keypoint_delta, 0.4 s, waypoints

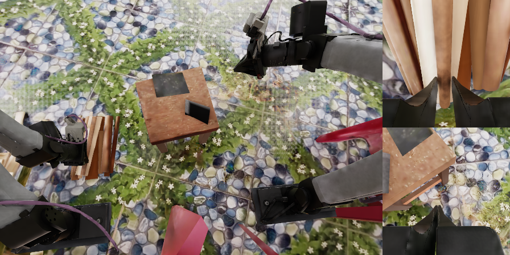R 161 485 348, -80 54 28, 35 4 93, 0. L -394 778 110, 3 97 23, 100 -2 -4, 18. Camera 832, 4 95 31, 100 -4 0

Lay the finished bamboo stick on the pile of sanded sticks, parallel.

R497484498496493502496492502 L495480515511496518479494519
